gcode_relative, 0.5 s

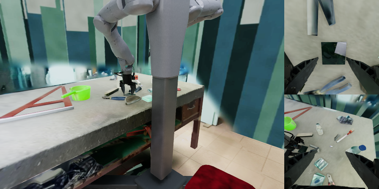R 360 -299 276, 56 14 -82, 28 -96 2, 82. L 343 -14 13, 1 0 -100, -100 -8 -1, 82. Camera -546 720 384, 67 -67 -31, -71 -71 0

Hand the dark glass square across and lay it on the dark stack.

T2 G91 G1 X1.7 Y-0.1 Z1.3 A-0.1 B-0.2 C0.3 S55.6
